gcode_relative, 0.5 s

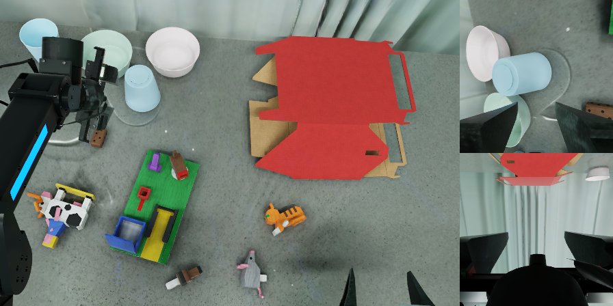R 244 -267 234, 99 -5 -15, 5 100 -1, 83. L 619 165 101, 49 -28 -82, -80 23 -55, 45. Camera 168 6 853, 40 -9 -91, -2 -100 8

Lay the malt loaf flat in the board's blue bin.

T2 G91 G1 X-16.9 Y12.6 Z-9.5 A-6.4 B15.2 C31.1 S45.2
